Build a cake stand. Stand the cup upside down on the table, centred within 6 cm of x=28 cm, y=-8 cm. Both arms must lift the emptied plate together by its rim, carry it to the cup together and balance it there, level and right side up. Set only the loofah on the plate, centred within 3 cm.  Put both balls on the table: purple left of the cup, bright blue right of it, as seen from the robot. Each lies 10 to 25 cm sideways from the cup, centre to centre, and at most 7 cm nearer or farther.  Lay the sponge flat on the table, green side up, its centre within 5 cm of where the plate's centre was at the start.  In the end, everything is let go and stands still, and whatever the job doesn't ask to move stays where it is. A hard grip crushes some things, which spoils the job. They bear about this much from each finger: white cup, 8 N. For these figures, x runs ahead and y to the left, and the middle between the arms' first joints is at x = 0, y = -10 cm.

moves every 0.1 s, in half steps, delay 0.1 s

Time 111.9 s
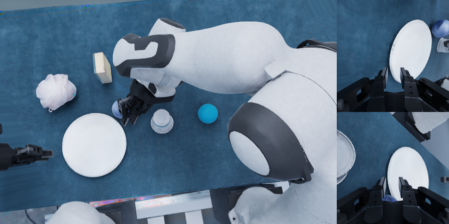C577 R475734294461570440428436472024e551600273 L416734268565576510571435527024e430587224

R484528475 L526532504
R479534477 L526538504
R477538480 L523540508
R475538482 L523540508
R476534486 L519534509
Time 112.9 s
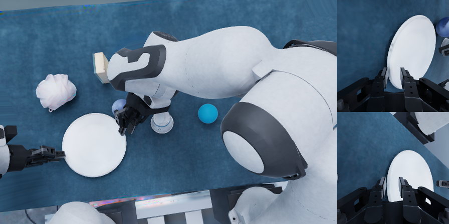C577 R473740287463570439427437472024e548602274 L423740268565576511571435528024e427588226

R477526490 L513528508
R481524493 L511524508
R482520497 L507522507
R484518499 L505518507
R486516500 L503516507
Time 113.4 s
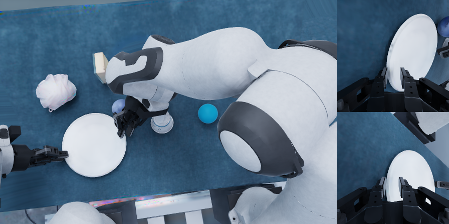C577 R472742286463570439427437472024e547603275 L424742268565575511571435528024e426589227

R486516500 L503516507
R486516500 L503516507
R488516500 L503514507
R492512501 L499510504
R491506503 L499508504
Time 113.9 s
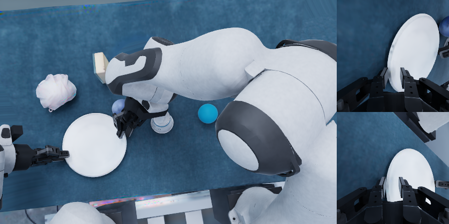C577 R471743286462570440428437472024e547604275 L425743269564576510572436528024e425589228

R493502503 L497504504
R495498505 L495502505
R499498506 L495502503
R501498504 L497500504
L496498501
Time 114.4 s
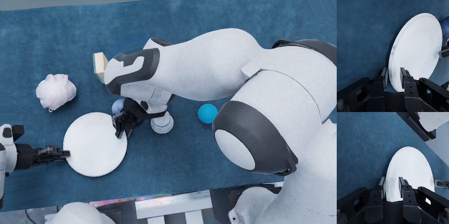C577 R470744286461570440428436472024e546604276 L425744269565576510571435527024e424590229

L498498502
hold
hold
hold
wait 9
R500502500500500500476 L500498498500500500476
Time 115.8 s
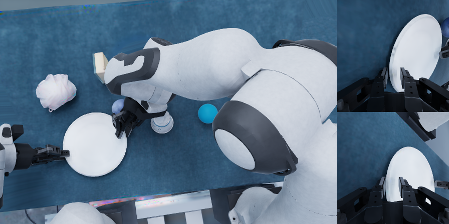C577 R470744286461570440428436472024e546604276 L425745269565576510571435527024e424590229

R500504500500500500476 L500500498500500500476
R500504500500500500479 L500500498500500500479
R500504500500500500487 L502500498500500500489
R497492493500500500487 L499488494498498500491
R492478489500500500487 L494474489498498500491
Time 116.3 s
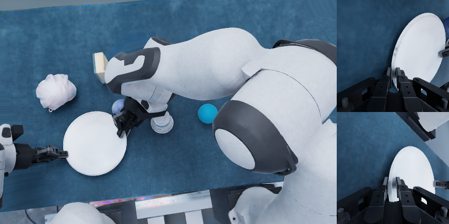C577 R470744286461570440428436472014e546604275 L424745269564576510572436527008e424590229

R492434487 L494430487498498500491
R492392487 L494388487
R494358485 L496354487
R499340482 L501336484
R506380477 L507376479493500503492
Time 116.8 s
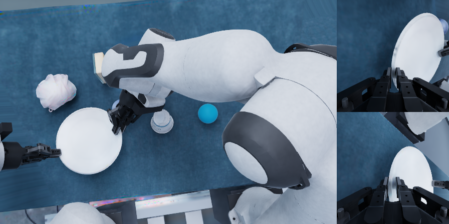C577 R467731287459568439430434472013e549599270 L422732270565575512570434526008e434586223

R511430471501500492490 L514424476493500503492
R515474472501500492490 L516468474492500501492
R515500472499500492490 L516494474490500498492
R512508476497500491490 L514500478490500496492
R507506479499500492490 L511500481492500499492
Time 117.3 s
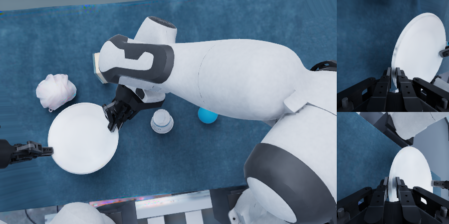C577 R467718286459568440431434472013e553593261 L422719270564576513572435525008e448582215

R505504483499500494490 L506498485492500499492
R505504483499500494490 L506498487492500499492
R505504483499500494490 L506498487492500499492
R528490492499504494490 L529484498492502499492
R553476500501506494490 L551470512494506499492
R554474504501506494490 L552468516494506499492
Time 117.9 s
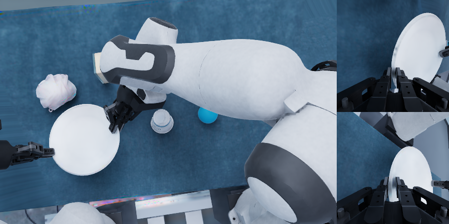C577 R468718286459568439430434473013e553593261 L423719269564576512572435526008e449582215

R571472511503508494490 L571468527498508500492
R585476515505510495490 L582472533500508500492
R583482513505508495490 L581478529500508500492
R589490512505508495490 L588484530500508500492
R595494513505508497490 L593488529500508500492
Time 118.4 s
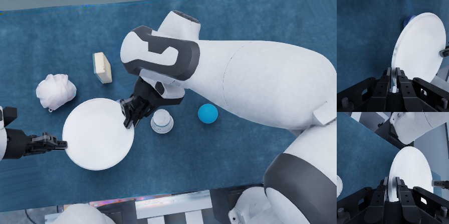C577 R479714288457567440428434477013e559589256 L433715273565576507573436524008e456582213

R589498512505508497490 L589492528500506500492
R595500513507508497490 L593494529500508500492
R597502515507508497490 L594496531500508500492
R583502513507508497490 L583498527502506502492
R585502513507508497490 L584500529502506502492
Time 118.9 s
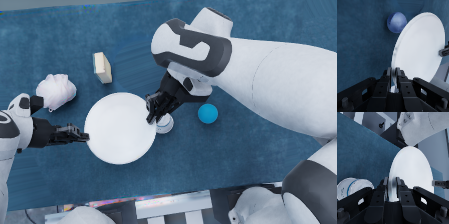C577 R495713291454567442427434482013e564586252 L448714279566575502573435520008e462583210

R589504514507508497490 L588500530502506502492
R579502512507506497490 L579500529502506502492
R583504513505508497490 L584502531502506502492
R585504515505508497490 L584502531502506502492
R575504514504508499490 L576502530502506500492
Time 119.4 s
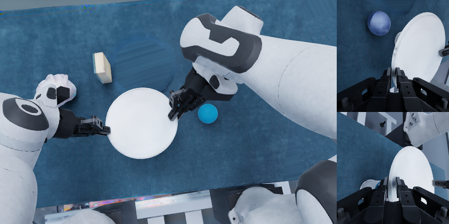C577 R512713294452568445426435485013e568585249 L464714284565576499575436516008e465583209

R567514513506508499490 L568512529502506500492
R555520511506508499490 L556518527500506500492
R547524511507506497490 L548524528
R539524512507506497490 L540524527500504498492
R526528512507504497490 L529528525
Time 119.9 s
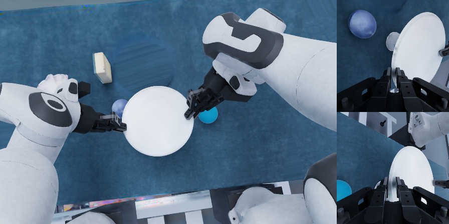C577 R522715295449567446425434488013e571585248 L474715287565576497576436513008e465583210

R516530513507502497490 L519530521
R510530512505502497490 L513528518
R508530511505502497490 L511528518
R506532511507502497490 L509528520
R506530513507502497490 L509526520
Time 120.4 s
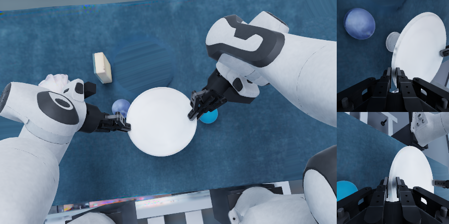C577 R524718295449568447425435489013e571585250 L476719287565576495576436514008e462583214

R506528513506502499490 L507524519
R504524513506502499490 L507520519
R502522512506502499490 L505516521
R502518512506502499490 L505512521
R502516512506502499490 L505510521
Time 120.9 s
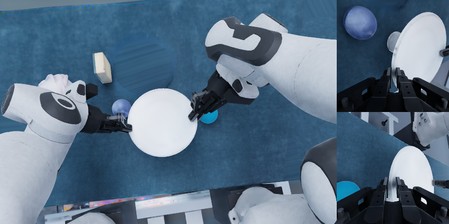C577 R525720295449568447425435489013e571586252 L477721287565576495575436514008e460583217

R502514514506502499490 L505508521
R502514512506502499490 L505508521
R500512510 L503506519
R499510506 L502504514
R500508502 L503500509
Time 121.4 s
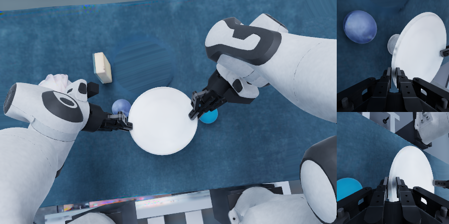C577 R525721296449569448424436488013e571586252 L477723289565576496576436512008e459583219

R500504500 L501498506
L502496502
L502496502
L502496502
R496498501 L499492506
R491494505 L494490509
R491494505 L494490509
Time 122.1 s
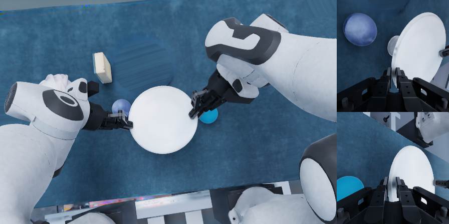C577 R525722297449570449424436488013e571586253 L477723290565576497576436512008e458583220

R489498506 L493490509
R487504506 L490492511
R487506504 L491492509
R488508500 L491496505
R488508498 L491500503
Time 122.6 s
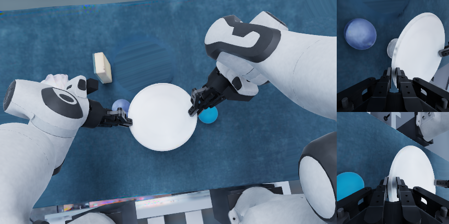C577 R525722299449570450424436487013e570586254 L477722292565576498576436512008e458583220

R488506496 L492500501
R488504496 L492500501
R489502494 L492500501
R489500494 L492498501
R489500494 L492498499
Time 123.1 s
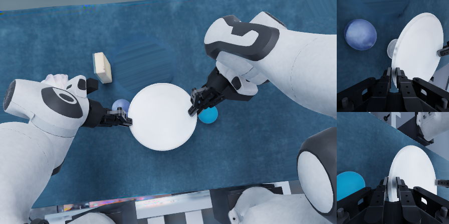C577 R525723299449570450424436488014e570587255 L477722292565576498576436512008e457583220

R489500494 L492498499
R489500494 L494498499
R491498494 L494498497
R493498495 L496498497
R495498495
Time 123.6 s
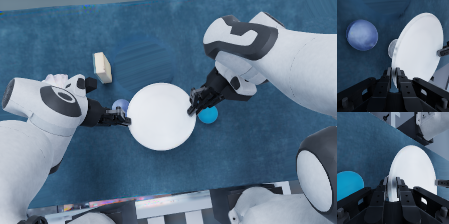C577 R524723299449570450424436488014e570587255 L476722292565576497576436512008e457583221

R497498495
R499498496
R499496496
R499496496
R499496496498500500518 L504498501500502500524
R499496496498500500518 L504498501500502500524
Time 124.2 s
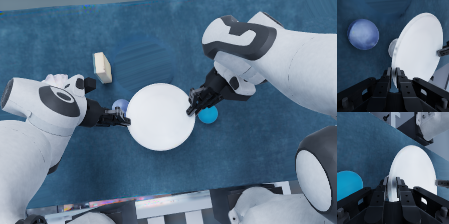C577 R524723299449570450424436487014e570587256 L475722292565576497575436513008e457583221

R499496496498500500518 L504498501500502500523
R502496498498500500511 L499506496502500502514
R506492503 L496512487499500504505
R507492505 L494512485
R507490505 L494512487
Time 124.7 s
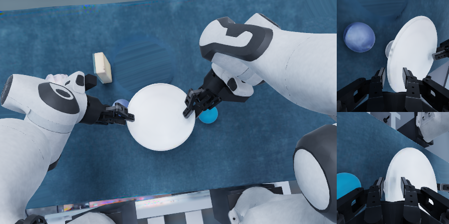C577 R523724298450569448424436487032e569587256 L477721293566575497574434513032e457583221

R507490505 L496512489
R505492505 L495510493
R506492503 L494506497
R504492499 L498504500
R503494496
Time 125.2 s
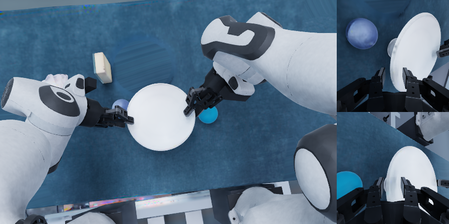C577 R523723299449570449424436488032e570587256 L476722292566575496575435514032e457583221

R501496496
R501498496
R501500496
R503500496
hold
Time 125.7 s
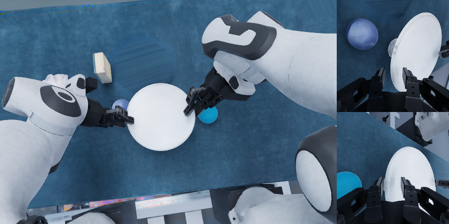C577 R523723299449569449424436488032e570587255 L476722292565576496576436513032e457583221

hold
R525470522 L467466503
R550438544502500498500 L434434508502502502500
R570426558509502493540 L412430521500500510540
R578428559516502488540 L404436533501496516540
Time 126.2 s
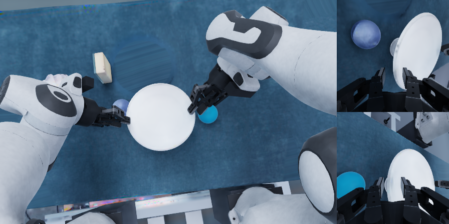C577 R528719301451570448424437487033e571586254 L472720292563577496577437511033e457583219

R575436548519502485540 L409450538499496522540
R546456528512500490540 L441466525498496514540
R547464524514500488534 L441480529497496518532
R555468525517500484525 L432490536497496522523
R568466529522500479517 L416494546498494528514
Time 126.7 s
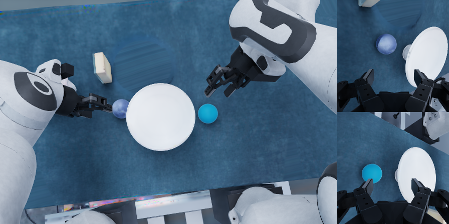C577 R540709309455577455419444483068e574584245 L459714297554584497584447509071e460583215

R553472524519500485509 L435496540499494522505
R556470527521502483500 L434500544499494522500
R560472530523500481500 L428504545496494524500
R572470532526500478500 L417506552498494528500
R553478524521502483500 L436506545497494520500
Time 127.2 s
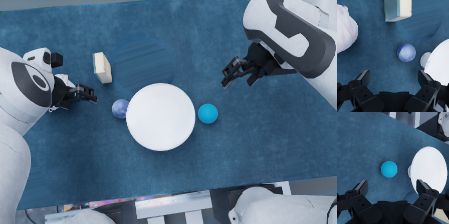C577 R552703314466586463413456477085e576582236 L446713303537593499593463509085e459583216

R555476525523502483500 L434508546497494520500
R560474528523500481500 L427510549498494524500
R570472531525500480500 L416510556498494528500
R553478523523500485500 L436508547499494520500
R555476525523500485500 L434508546499492520500
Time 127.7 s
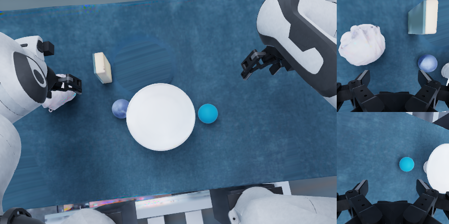C577 R567696319478594475408472472085e576582227 L431714311517599499598483509085e454583221

R561476526525500482500 L425508549500492524500
R566474531525500480500 L417508550500492528500
R551480524521500485500 L432508544499492520500
R543482521520500487500 L455508531498492510500
R537486520518498489500 L473510520500492502500
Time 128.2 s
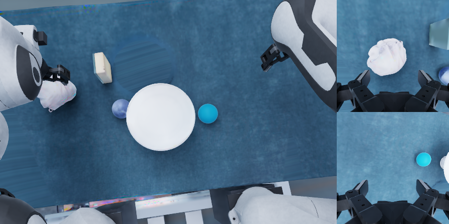C577 R578690324489598486406485470085e576582221 L421714318501600500600499509085e450584225

R534490517516498488500 L482508511498492500500
R528492517516498490500 L485506508498494500500
R522494516513498492500 L485504506498494500500
R516496513511498494500 L485504506498494500500
R514498512511498494500 L487504504498494500500
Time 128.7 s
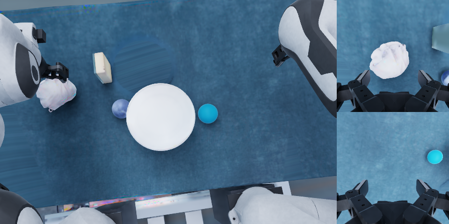C577 R586686326496600494405494469085e575583218 L419714320500600500599500510085e447584227

R512500512511500496500 L491504503
R512500512511500496500 L496502501
R512500512509498495500
R507502509509498497500
R501504508507498497500 L503498496
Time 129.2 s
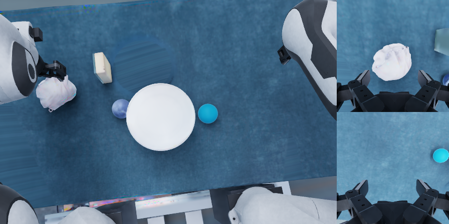C577 R589684328499600497405499469085e575583216 L417715321500600500599500512085e446585228

R497506508506498499500 L501498494
R497508508 L501498494
R495508507 L501498496
R495508507 L499496496
R495508503 L498496498
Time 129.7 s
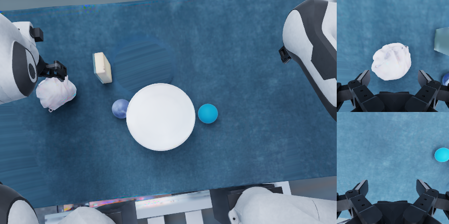C577 R590684328500600499405500469085e575583216 L417715321500600500599500512085e446585228

R495504503 L498496498
R494502501
R496500501
R496498501
hold
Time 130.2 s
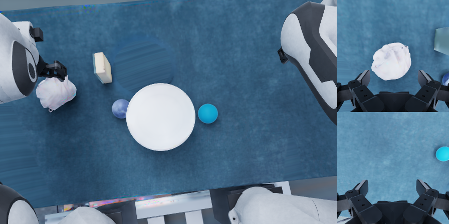C577 R589685328500600500405500469085e575583216 L417715321500600499599500512085e446585228

hold
hold
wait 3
L496532497
L492558499
L490578500
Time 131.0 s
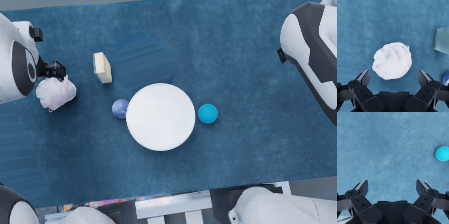C577 R589685329500600500405501469085e574583216 L417715320499600499599501512085e445585229

L495570507
L500568510505498497500
L504562513505498497500
L504556513507498497500
L506550513
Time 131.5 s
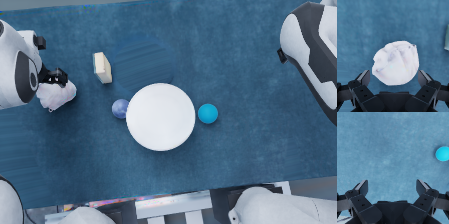C577 R589685329500600500405501469085e574583216 L415724319499600498599501512085e440587233

L508546513
L508540511
L508538511
L508536511
L508530511
